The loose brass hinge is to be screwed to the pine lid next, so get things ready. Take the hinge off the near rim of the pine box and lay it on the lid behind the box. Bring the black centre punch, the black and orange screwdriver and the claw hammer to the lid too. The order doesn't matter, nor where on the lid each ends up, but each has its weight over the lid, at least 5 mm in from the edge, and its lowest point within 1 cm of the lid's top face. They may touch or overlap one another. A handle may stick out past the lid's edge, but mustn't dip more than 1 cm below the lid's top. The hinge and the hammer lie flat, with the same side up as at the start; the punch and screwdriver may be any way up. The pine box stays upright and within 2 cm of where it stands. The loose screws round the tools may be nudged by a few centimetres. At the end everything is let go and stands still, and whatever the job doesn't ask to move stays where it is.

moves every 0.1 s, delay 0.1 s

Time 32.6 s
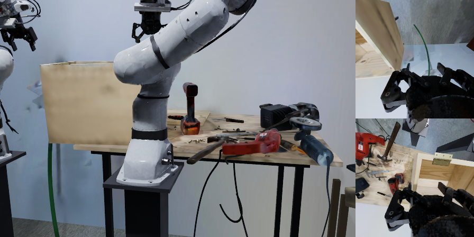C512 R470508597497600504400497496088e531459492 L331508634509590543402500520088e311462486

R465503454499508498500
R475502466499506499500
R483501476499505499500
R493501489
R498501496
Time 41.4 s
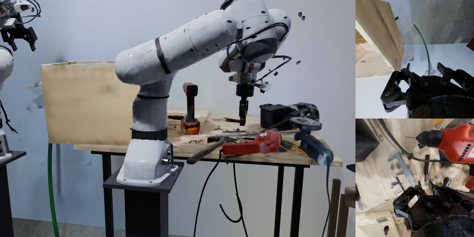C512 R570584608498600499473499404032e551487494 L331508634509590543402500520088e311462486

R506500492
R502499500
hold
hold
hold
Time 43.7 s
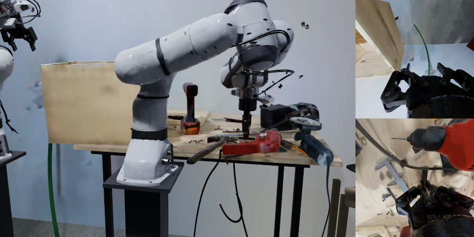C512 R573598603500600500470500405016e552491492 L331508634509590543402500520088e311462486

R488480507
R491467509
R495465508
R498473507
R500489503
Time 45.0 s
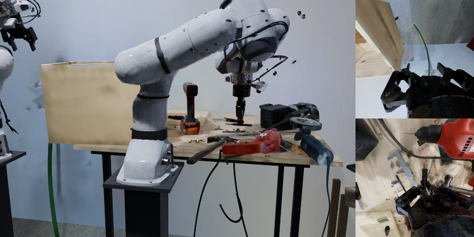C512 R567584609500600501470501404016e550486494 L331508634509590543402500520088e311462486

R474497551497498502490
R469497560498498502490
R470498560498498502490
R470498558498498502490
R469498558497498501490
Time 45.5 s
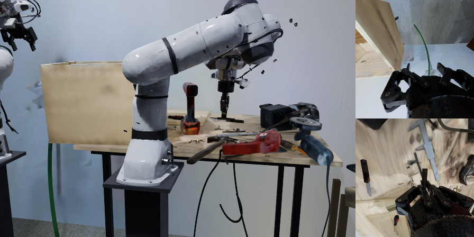C512 R553583634497600498474497403016e554489518 L331508634509590543402500520088e311462486

R468497560497498501490
R467498561497498501490
R468498559
R468498559498499501490
R466498558498498501490
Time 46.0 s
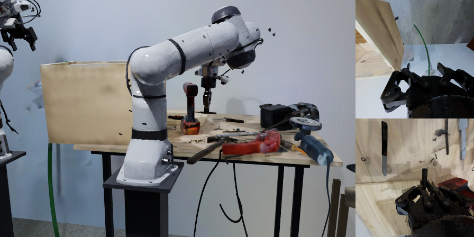C512 R534582668495600494479493403016e546495553 L331508634509590543402500520088e311462486

R465499559
R467507555498499501490
R470513550
R482521534
R491523521
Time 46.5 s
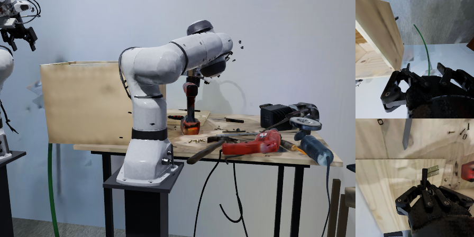C512 R516586694494599491481490402016e526504579 L331508634509590543402500520088e311462486

R500518507
R502514503
R501506501
R500501501
R501499501500500500514
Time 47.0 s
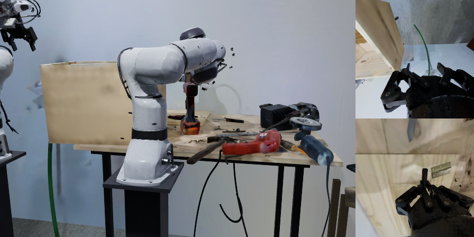C512 R514593698493599491481490402016e520510585 L331508634509590543402500520088e311462486

R501500501500500500511
R501500501500500500511
hold
hold
hold
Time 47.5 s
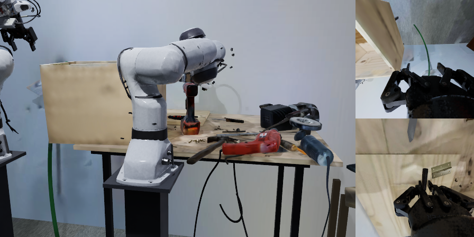C512 R514593698493599491481490402027e520510585 L331508634509590543402500520088e311462486

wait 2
R501490499
R502480498
R510472487500505500500
R518472476500510500500
R528484459501518500521
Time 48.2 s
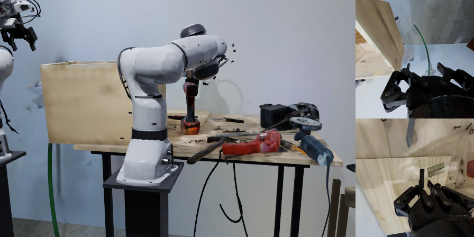C512 R517585696494599491476489404027e523505581 L331508634509590543402500520088e311462486

R531492450502524500521
R527499444502526500519
R525500444502526500509
R522499444501525500500
R521499442501525500500
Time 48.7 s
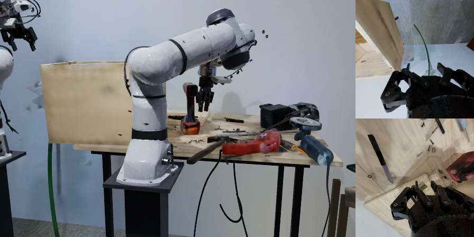C512 R532582673491599495440491421048e544495558 L331508634509590543402500520088e311462486

R519498439501526499500
R517498438502526499500
R514497437501526499500
R514497436501526499500
R510497436501526498500
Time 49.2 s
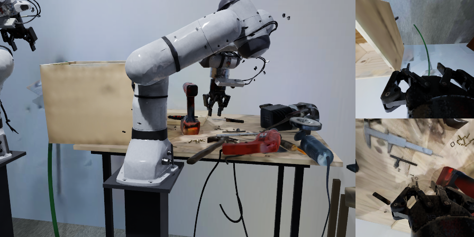C512 R544581639491600500408492462048e551483523 L331508634509590543402500520088e311462486

R507497436501526498500
R502498436501525498500
R500497437501525498500
R494498438501526498500
R491499437500526498500
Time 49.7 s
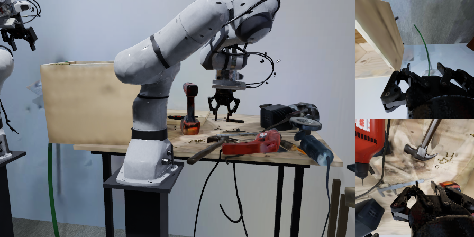C512 R548580607495600504401494510048e542472493 L331508634509590543402500520088e311462486

R489499440500524498500
R489499443500523498500
R492498459501517498500
R494499471501511498500
R497499489500505499500
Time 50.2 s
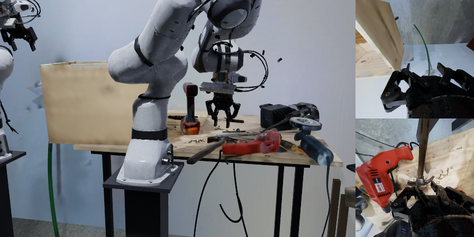C512 R544580580499600506412497547048e524466470 L331508634509590543402500520088e311462486

R497500498
R499499502
hold
hold
R498500499
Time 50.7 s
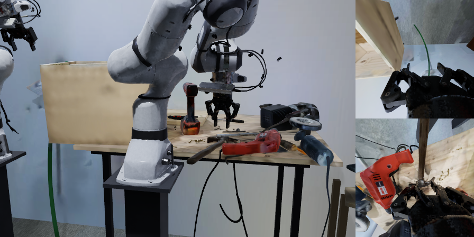C512 R544580578500600505413497549048e521466468 L331508634509590543402500520088e311462486

R498500499
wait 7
R497507495499501501500
R494514490
R492524486498501501500
R492530485498501501500
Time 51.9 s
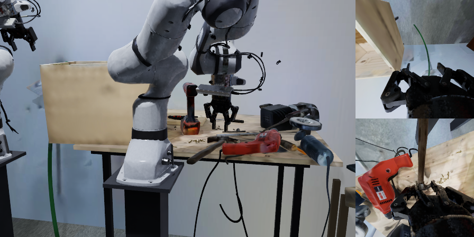C512 R541583575498600504414497550048e521466468 L331508634509590543402500520088e311462486

R495523489
R498519496
R500518497
R499520498
R500516501
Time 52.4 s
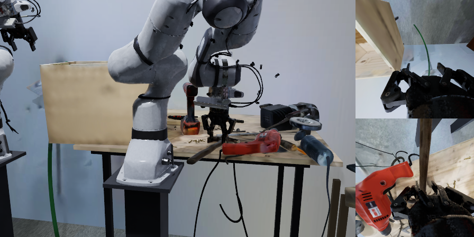C512 R539594570497600502414496551048e524466470 L331508634509590543402500520088e311462486

R502508501500500500460
R502504501500500500460
R502500500500500500460
R501501500500500500465
R500493500500500500471
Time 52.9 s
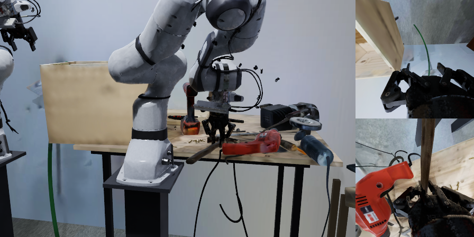C512 R539597571497600502414496551029e526467471 L331508634509590543402500520088e311462486

R500485500500500500471
R501470503500500500471
R502462506
R502467509
R502477510
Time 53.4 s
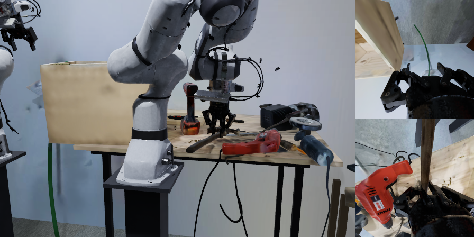C512 R539588572497600502414496551029e521465468 L331508634509590543402500520088e311462486

R502490507
R502495504
R501499501
R501499501
R501499502
R501499501
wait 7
R503498512500497499490
R506496523500494499490
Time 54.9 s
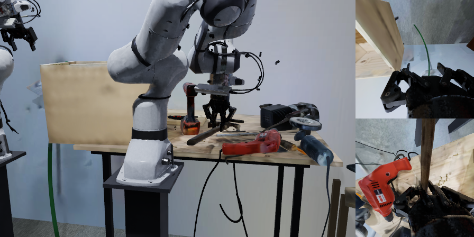C512 R540582574497600502414496550029e521465469 L331508634509590543402500520088e311462486

R510494544500491500490
R512494556499489501490
R514494566499486501490
R513494567499485501490
R511496567499485501490
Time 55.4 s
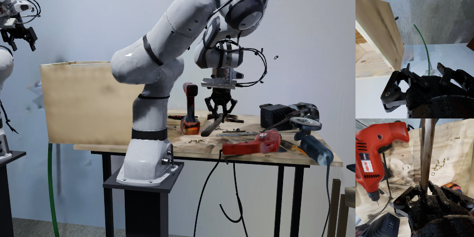C512 R544578600496600502405496532029e536467488 L331508634509590543402500520088e311462486

R509497567499484501490
R503499568499484501490
R500499569499484500490
R497500568499483499490
R495501568499483499490
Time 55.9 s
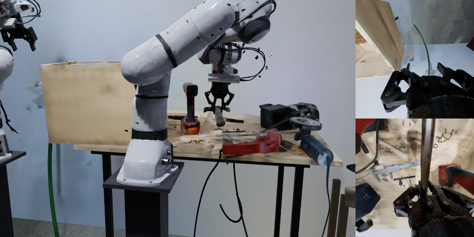C512 R546576635495600501400495502029e547475519 L331508634509590543402500520088e311462486

R492502568499484499490
R491503567500485499490
R489503567500486498490
R488504567500486498490
R486506567500487497490
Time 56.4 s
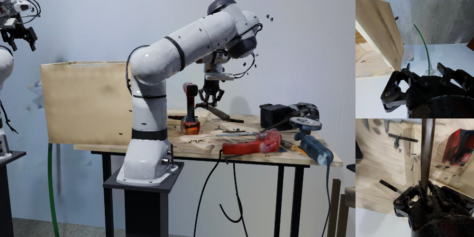C512 R539578670495600501404496473029e544487551 L331508634509590543402500520088e311462486

R485507568500488498490
R485513563500489498490
R486518560500491498490
R491522543500495498490
R495522527
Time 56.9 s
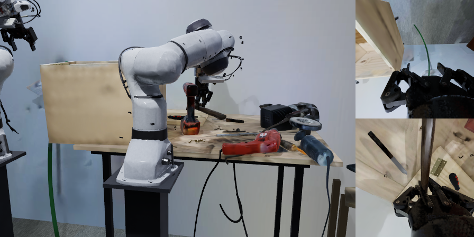C512 R530586701497600502411498454029e527503579 L331508634509590543402500520088e311462486

R502515510
R504511504
R502503502
R500499502
R500499502500499498514
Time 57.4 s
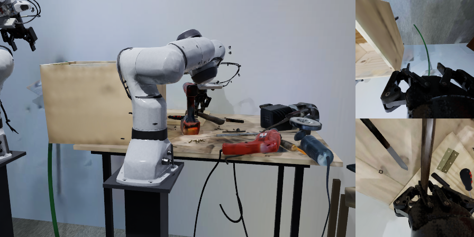C512 R529593705497600501411498454029e518511586 L331508634509590543402500520088e311462486

R500499502500499498513
R500499502500499498513
R501500501500500498506
hold
hold
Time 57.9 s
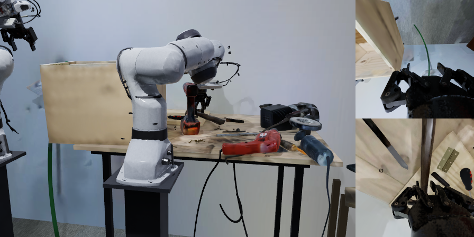C512 R529592706497600501412498453042e518511586 L331508634509590543402500520088e311462486

hold
hold
hold
hold
hold
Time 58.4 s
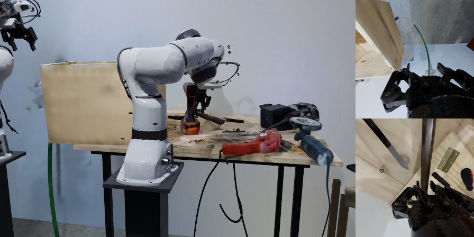C512 R529593706499600501412499453042e517511586 L331508634509590543402500520088e311462486

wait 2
R500490500
R500480500
R500465498502500502500
R500457496505500504500
R504457492511499507540
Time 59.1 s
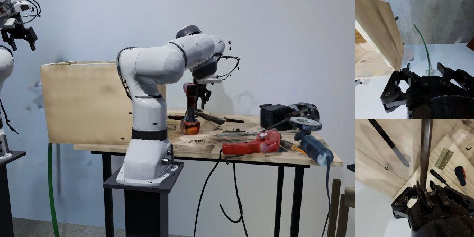C512 R529585707499600502411500453042e518507586 L331508634509590543402500520088e311462486

R504461490515499509540
R502473490513500508540
R500480493510500506534
R496490500505500503525
R497496501501500501516
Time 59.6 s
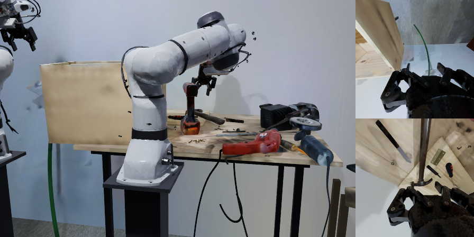C512 R531567703487596524412499453076e537497568 L331508634509590543402500520088e311462486

R500500500499500500507
hold
hold
hold
hold
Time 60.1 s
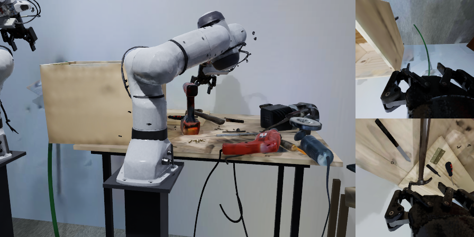C512 R531566704487596524412499453088e537496568 L331508634509590543402500520088e311462486

hold
hold
hold
hold
hold
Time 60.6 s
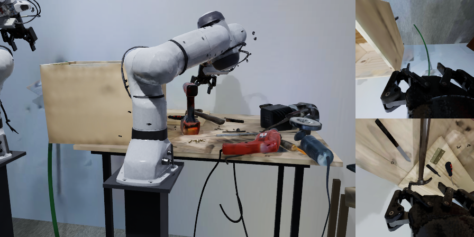C512 R531566704487596524412499453088e537496568 L331508634509590543402500520088e311462486

hold
hold
hold
hold
hold
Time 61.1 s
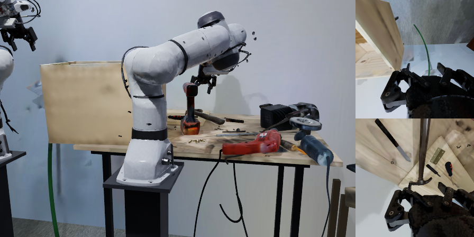C512 R531566704487596524412499453088e537497568 L331508634509590543402500520088e311462486

done
